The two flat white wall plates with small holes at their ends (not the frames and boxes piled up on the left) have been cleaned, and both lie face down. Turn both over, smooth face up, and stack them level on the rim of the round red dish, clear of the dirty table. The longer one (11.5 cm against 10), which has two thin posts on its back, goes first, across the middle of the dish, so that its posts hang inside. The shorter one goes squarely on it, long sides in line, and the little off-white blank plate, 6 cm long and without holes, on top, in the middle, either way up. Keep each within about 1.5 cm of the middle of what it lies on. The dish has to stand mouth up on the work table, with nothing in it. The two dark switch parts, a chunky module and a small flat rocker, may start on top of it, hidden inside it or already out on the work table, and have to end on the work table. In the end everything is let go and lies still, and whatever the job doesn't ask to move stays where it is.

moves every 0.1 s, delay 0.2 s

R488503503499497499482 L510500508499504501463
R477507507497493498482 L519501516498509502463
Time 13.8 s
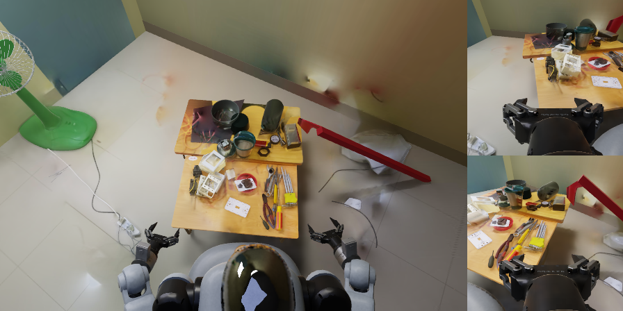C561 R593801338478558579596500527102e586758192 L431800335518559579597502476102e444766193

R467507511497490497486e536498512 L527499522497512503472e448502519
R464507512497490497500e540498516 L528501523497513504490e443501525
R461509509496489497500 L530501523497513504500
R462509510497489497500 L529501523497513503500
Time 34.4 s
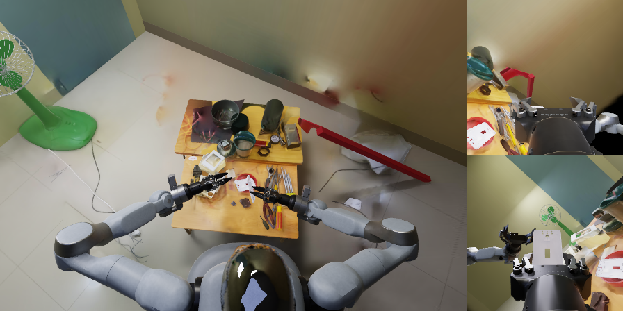C561 R517789371406488533513576563066e637735299 L500766376591493540520422441086e381717295

R484496502497502509490 L506525501499499491500
R487497501498502507490 L505520501499499493500e511528508
R492499501499501504490 L503513501499499496500e506519502
R493500500499501503490 L502509501500499496500
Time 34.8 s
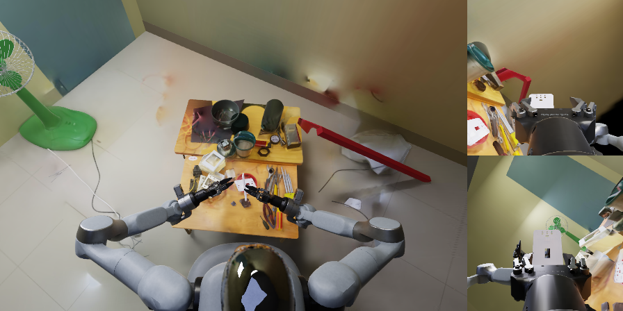C561 R510787373410478537505580560066e632742302 L502776375589481542510418443086e387728302

R494500501499501504490e496512497 L503507501500499496500
R493500499499501504490e495512497 L503509500500499496500
R495501499499501503490 L502507500500499497500
R496500500499501502490 L502507501500499497500
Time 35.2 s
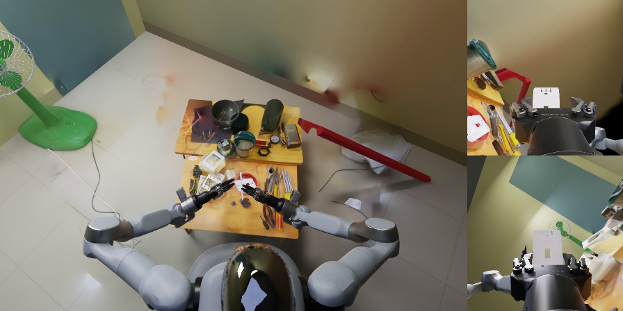C561 R508787373411473538501581559066e630745303 L503780375587477543506418443086e389734304

R496500500499500502490 L502505501
R496500500499500503490 L503506500500500498500
R496500500499501503490 L502505501500500497500
R497501500 L501503501
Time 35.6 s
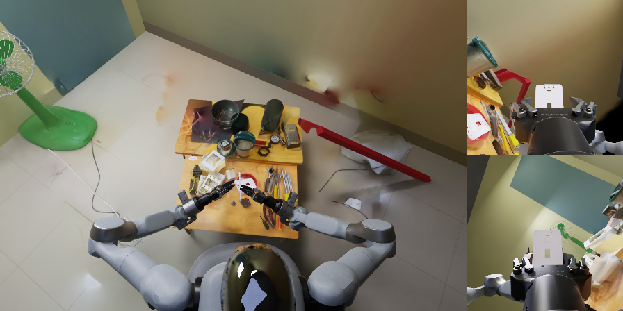C561 R506786373413471539499581558066e629748303 L503782375586474543504418443086e391737305

R499501499 L501501501
L501499501
L501499500
L500500500
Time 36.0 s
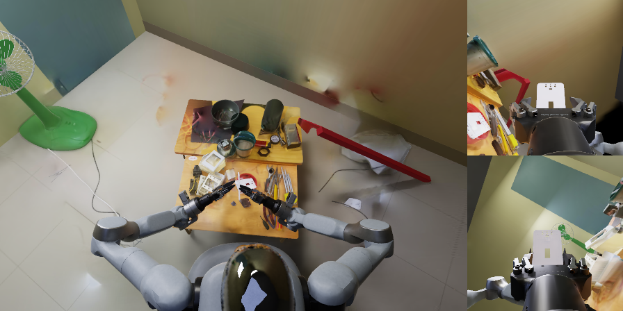C561 R505787373413470540498582558066e628749303 L504783376586473543502418443086e393739306

L509500499
L517501498
L515500497
L507499498
L502500499500500500460
L502499499500500500460
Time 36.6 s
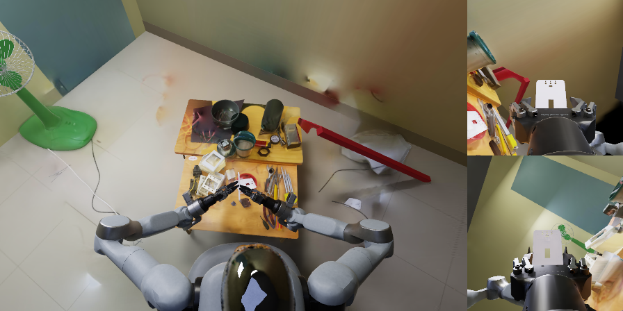C561 R505787373413470540498582558066e628749303 L508783375586473544502418443086e394740307

L502499499500500500460
L501500499499500500460
L501500499499500500460
L501500499500500500460
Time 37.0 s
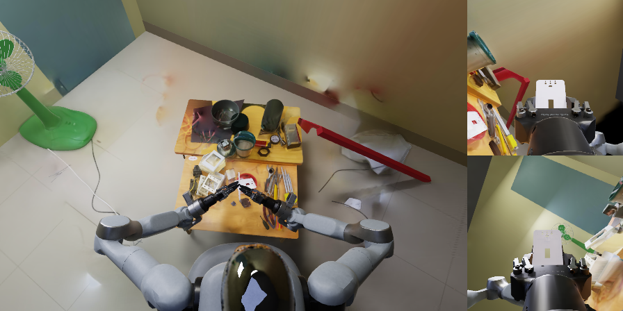C561 R506787373413470540498582558066e628749303 L508783375586473544503418443067e394740307

R500500500500499500516
R500500500500500500516
R500500500500500500514
R499499500500500500505
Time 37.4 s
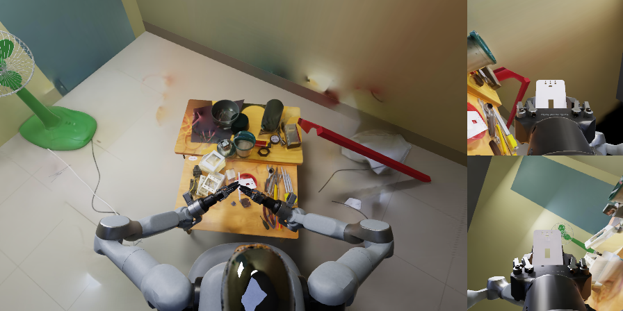C561 R506787373413470540498582558076e628749303 L508783375586473544503417444067e394740307

hold
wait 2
R509501498502498497500 L494500500500501504490
R518503496503496495500 L488501500501501508490
R524509502506494490500 L486499502502501514490
